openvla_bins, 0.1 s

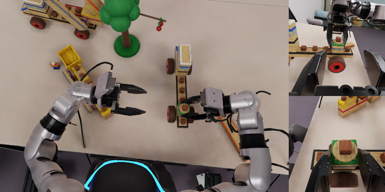R 114 38 815, -90 13 43, 1 -95 30, 31. L -7 13 762, 99 13 0, -12 89 -43, 52. Camera 917, 0 -27 -96

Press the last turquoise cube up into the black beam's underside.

128 129 132 130 129 126 0 128 129 129 131 126 131 159
